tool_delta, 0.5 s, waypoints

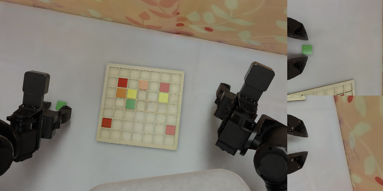R 238 947 192, 23 85 48, 91 0 -42, 33. L -232 984 157, 8 91 41, 98 0 -21, 37. Camera 1013, 0 98 19, 100 0 0

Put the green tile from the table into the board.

R509506505499501502501 L500502499500500500501
